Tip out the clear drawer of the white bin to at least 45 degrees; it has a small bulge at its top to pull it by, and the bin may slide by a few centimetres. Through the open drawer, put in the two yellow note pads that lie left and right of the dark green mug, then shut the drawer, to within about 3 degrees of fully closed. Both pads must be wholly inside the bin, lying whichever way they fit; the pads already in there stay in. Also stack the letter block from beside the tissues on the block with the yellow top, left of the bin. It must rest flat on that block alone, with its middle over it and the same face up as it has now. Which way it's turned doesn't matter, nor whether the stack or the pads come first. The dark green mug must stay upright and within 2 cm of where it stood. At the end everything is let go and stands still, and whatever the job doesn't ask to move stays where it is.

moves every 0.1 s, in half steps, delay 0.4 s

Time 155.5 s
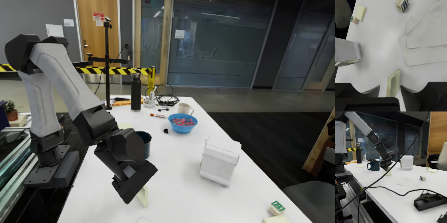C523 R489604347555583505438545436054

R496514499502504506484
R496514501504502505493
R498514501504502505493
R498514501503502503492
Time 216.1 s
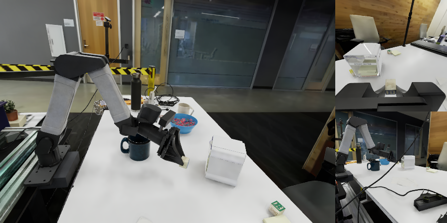C523 R524597372590524463463496407025

R520488554504516493490
R523490556504516493490
R526494553505520494490
R535494563505522494490
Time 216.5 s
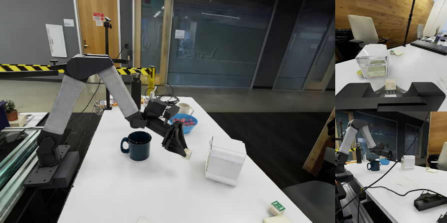C523 R529596384587524456456496410025

R524494551503516495490
R522498554503514495490
R528504552501516498490
R543504560503520497490
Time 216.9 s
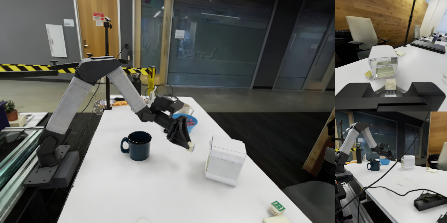C523 R534595394584523451450496414025

R531502549503514497490
R531506541503514497490
R531514528501516498490
R543518527501516498490
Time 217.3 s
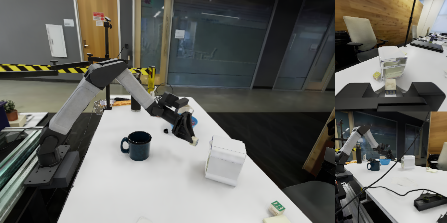C523 R540595405581522445445496417025

R535518525501514498490
R517512516501510498490
R514510506501506498490
R515510500
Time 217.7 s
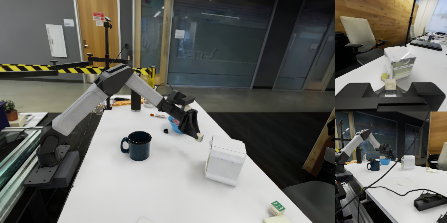C523 R547596411577522441440497420025

R522508498503502495490
R526508496505502494490
R526506496505502494490
R527504494504502493490
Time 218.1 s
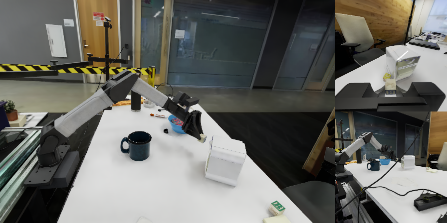C523 R549598413575523438437495422025

R529506491504500493490
R527506492505500494490
R524502497506500492490
R521496502506498492490
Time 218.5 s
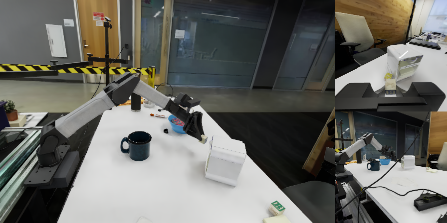C523 R551599413575523438437495423025

R518494503506498492490
R516494506506498492490
R516496506506498492490
R516496506506498492490
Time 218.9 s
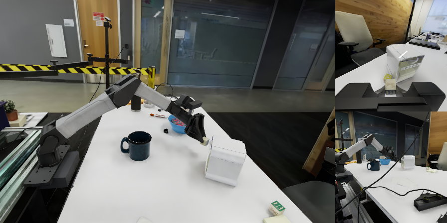C523 R552601412574523437436494423025

R511498503505498494490
R507498502
hold
hold
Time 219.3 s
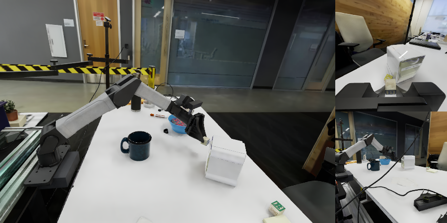C523 R553600412575522437436496423025

hold
hold
R514506492
R530512483
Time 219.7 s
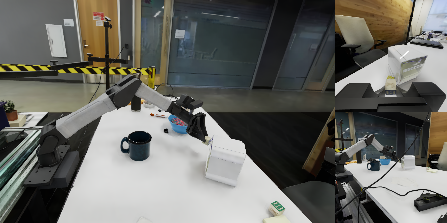C523 R554600412575522438437499423025

R543516475
R543518468
R530512476
R523510485
R519508492
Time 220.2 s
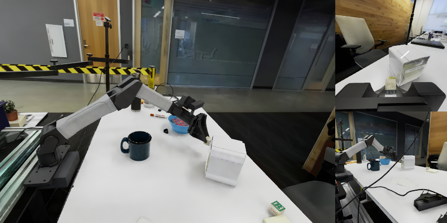C523 R558601411576521438437499423025

R517508495
R510506499
R506510500
R505512496
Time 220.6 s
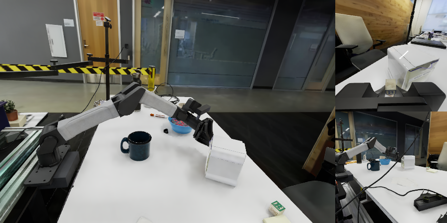C523 R563603406575522437436499423025

R505510494
R504514493
R502514493
R503512495
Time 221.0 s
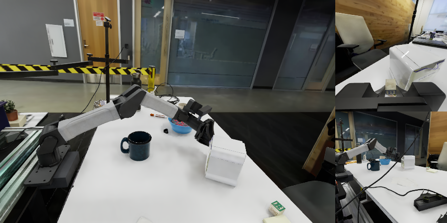C523 R565605407575522438437499422025

R501508498
R499504498
hold
hold
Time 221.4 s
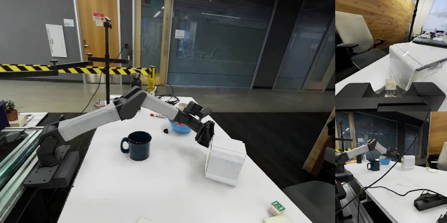C523 R565607406575522438437498422025

hold
hold
hold
hold
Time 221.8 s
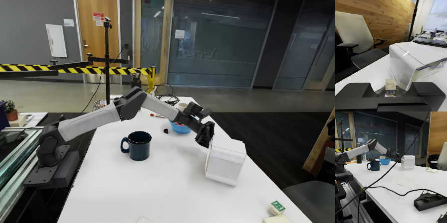C523 R565607406576522438437499422025

hold
hold
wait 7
R499500498
R498500494
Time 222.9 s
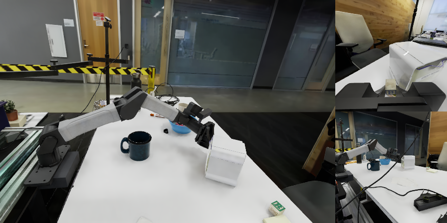C523 R565608406575522438437498423025

R498502494
R498504494
R497504497499500504514
R497504497499500504513
R496504495499500504513
R497502497
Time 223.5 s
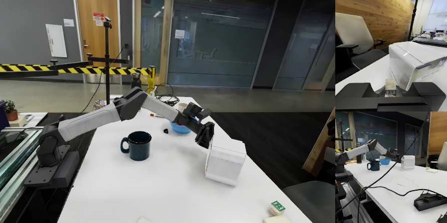C523 R565608406576521438437500423025

hold
hold
R501496502
R501494502
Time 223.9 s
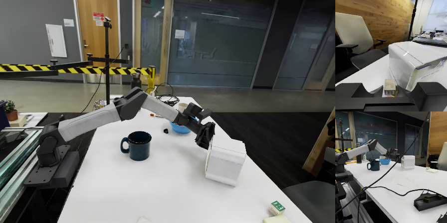C523 R565608405575521438436499423038

R493486511
R483478520
R474472526
R471458529
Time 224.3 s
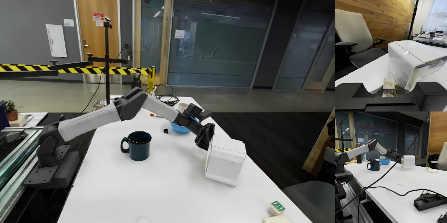C523 R565609405575522438437497423038

R459438544502502493508
R448424555503502491508
R457428546503502489505
R455430547503504489504
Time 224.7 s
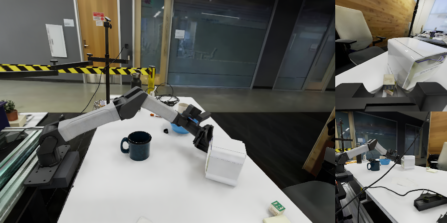C523 R562611405575524438437494422038

R456438540503506489500
R453446533502506491500
R465454523502506493500
R469454522502506493506
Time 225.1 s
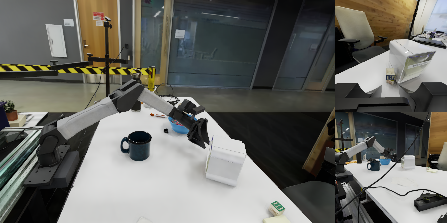C523 R555605413576524440439495421047

R475454520502506491506
R476450518502506491500
R479444521503504489500
R482444522503504489500
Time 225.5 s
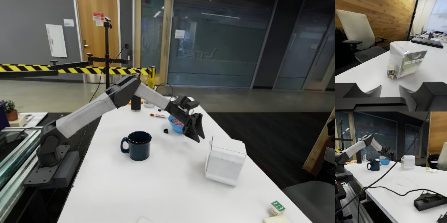C523 R550603417576524439438495421050

R483444520503504489500
R482450518503504489500
R484450517503502489500
R486450517503502489500
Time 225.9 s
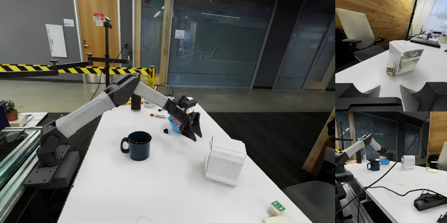C523 R547602419575525438438494422055

R489452514503502491500
R493456511503504491500
R496460507503504491500
R498458509503504489500
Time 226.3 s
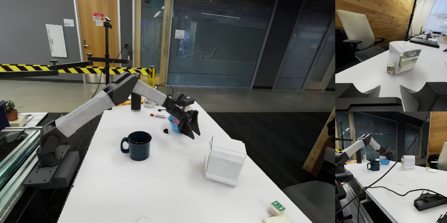C523 R544601421575524438438494422055

R501456510503502489500
R502456512503502489500
R502458512503502489500
R503462510503502491500
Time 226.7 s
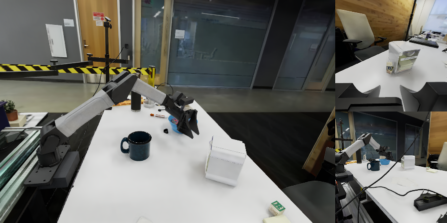C523 R543601421574525438437493422055

R504474505504502493500
R502490499
R501504496
R499512496
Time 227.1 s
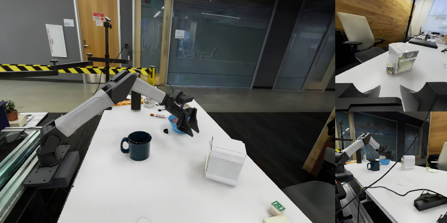C523 R543597422575523438437495423055

R499512496
R499512496
R499512498
R499512498
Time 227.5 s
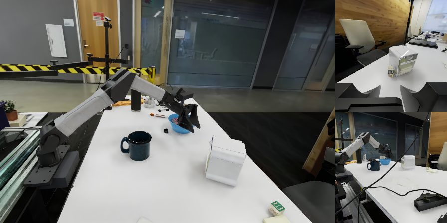C523 R543593423575521437436499423055

R499510498
R499510498
R500510500
R500510500
R500510500
